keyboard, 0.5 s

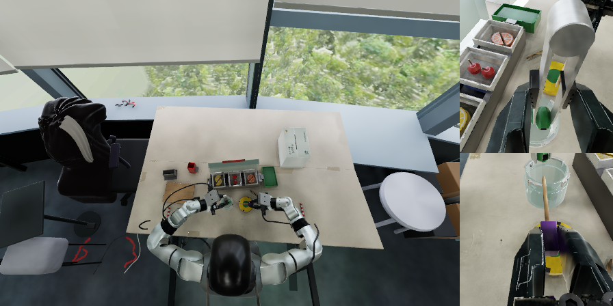R 90 972 190, -88 47 5, 8 3 100, 12. L -27 909 199, 84 45 30, 37 -7 -93, 28. Camera 1050, -1 90 43, 100 1 0

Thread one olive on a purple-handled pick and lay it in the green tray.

R> a9 x12 L> d3 w2 e11 x10
